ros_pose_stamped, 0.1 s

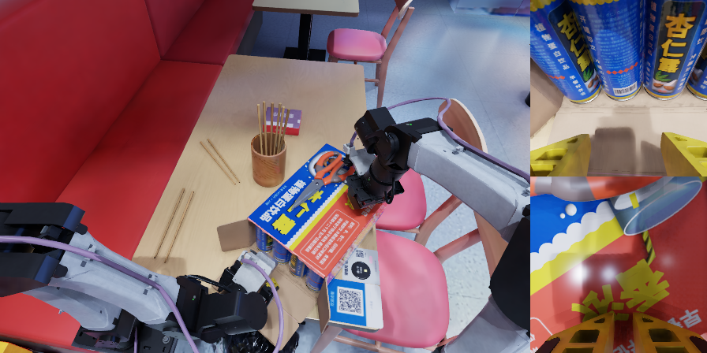R 321 -150 151, 19 10 -98, 45 -89 0, 12. L 149 52 68, 77 -36 -52, -47 -88 -9, 47. Camera -122 -4 725, 64 11 -76, 16 -99 0
right_pose: {position: {x: 0.3212, y: -0.1503, z: 0.1513}, orientation: {x: -0.967, y: -0.231, z: -0.103, w: 0.025}}
right_gripper: {position: 0.0117}
left_pose: {position: {x: 0.1486, y: 0.0518, z: 0.0677}, orientation: {x: 0.841, y: -0.234, z: 0.482, w: 0.082}}
left_gripper: {position: 0.0468}

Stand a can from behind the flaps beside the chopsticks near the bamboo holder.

right_pose: {position: {x: 0.3211, y: -0.1474, z: 0.1351}, orientation: {x: -0.968, y: -0.233, z: -0.090, w: 0.026}}
right_gripper: {position: 0.0116}
left_pose: {position: {x: 0.1568, y: 0.0079, z: 0.0848}, orientation: {x: 0.792, y: -0.226, z: 0.548, w: 0.149}}
left_gripper: {position: 0.0487}
